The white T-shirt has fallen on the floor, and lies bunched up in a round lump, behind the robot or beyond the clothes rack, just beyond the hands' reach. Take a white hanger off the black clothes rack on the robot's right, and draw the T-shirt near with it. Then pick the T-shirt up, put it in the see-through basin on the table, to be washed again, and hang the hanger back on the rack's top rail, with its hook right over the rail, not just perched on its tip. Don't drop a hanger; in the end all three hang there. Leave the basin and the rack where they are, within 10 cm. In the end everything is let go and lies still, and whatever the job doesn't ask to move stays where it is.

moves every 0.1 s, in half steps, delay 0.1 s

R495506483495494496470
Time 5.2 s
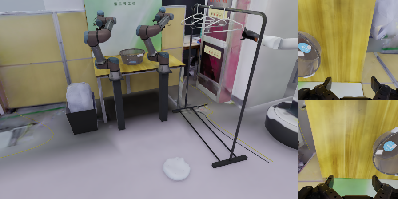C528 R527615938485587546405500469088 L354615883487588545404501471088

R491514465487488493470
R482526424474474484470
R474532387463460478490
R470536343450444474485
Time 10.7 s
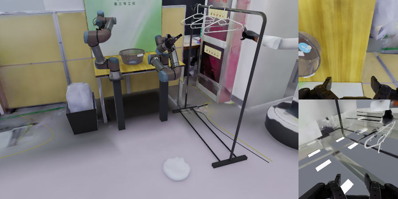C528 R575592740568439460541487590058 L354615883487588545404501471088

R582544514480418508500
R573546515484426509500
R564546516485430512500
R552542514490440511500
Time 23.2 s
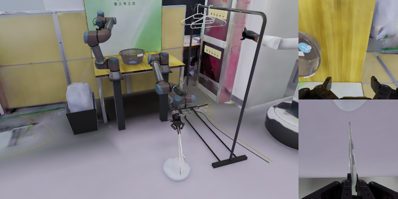C528 R559784604508545411600500509010 L354615883487588545404501471088

R499646510485498499491
R499638515489498500491
R500628517491498501491
R500618517496498501491
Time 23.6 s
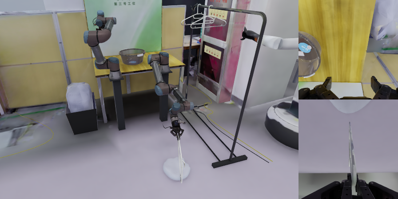C528 R559801605509540409600500509010 L354615883487588545404501471088

R500592525
R499568534502498501491
R498534535508498501491
R498506535514500503491
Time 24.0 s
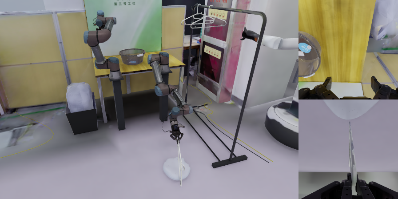C528 R559812608509539408599500510010 L354615883487588545404501471088

R497484533522500504491
R498472531527500503491
R497466533529500502491
R497460533529500502491
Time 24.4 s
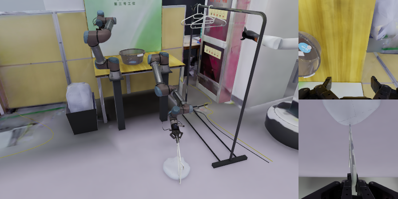C528 R558811613509548413599501510010 L354615883487588545404501471088

R497460539529500502491
R494464547528500504491
R495468551527500503491
R493470555525500502491
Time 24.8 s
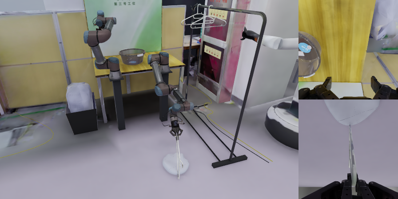C528 R558807618508558419599501511010 L354615883487588545404501471088

R494474559525500502491
R495478562523500502491
R493486568523500502491
R494488570523500502491
